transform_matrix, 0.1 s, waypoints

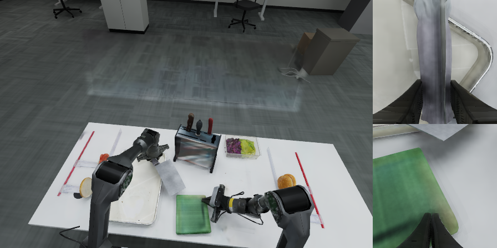R 241 -70 36, 26 78 -56, 95 -30 1, 0. L 423 195 67, 10 5 -99, 55 -84 1, 27. Camera -57 24 897, 66 2 -75, 6 -100 3
right matrix: 0.160 0.953 0.256 0.241 0.541 -0.302 0.785 -0.070 0.825 0.013 -0.564 0.036; gripper: 0.000
left matrix: 0.833 0.545 0.095 0.423 0.543 -0.838 0.050 0.195 0.107 0.010 -0.994 0.067; gripper: 0.027

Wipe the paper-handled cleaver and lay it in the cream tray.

right matrix: 0.170 0.955 0.241 0.237 0.571 -0.295 0.766 -0.072 0.803 0.008 -0.596 0.029
left matrix: 0.833 0.540 0.120 0.430 0.537 -0.842 0.054 0.197 0.130 0.019 -0.991 0.071; gripper: 0.000
